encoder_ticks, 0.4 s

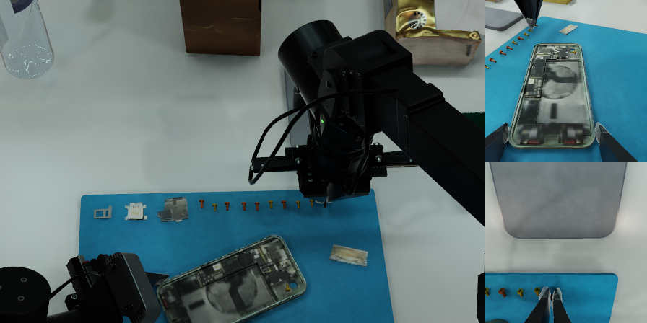R joints 25 133 107 -65 1 23, 405 -112 23, 1 1 -100, 4 -100 -1, 4. L joints -27 108 21 58 35 20, 275 52 12, 38 -83 -41, -91 -41 0, 73. Camera 3 0 860, 47 -2 -88, -1 -100 2
2327,3556,3261,1310,2059,2306,4,1742,3275,2288,2709,2442,2276,73

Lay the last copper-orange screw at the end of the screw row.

2325,3563,3273,1299,2057,2311,19,1742,3275,2288,2709,2442,2276,61
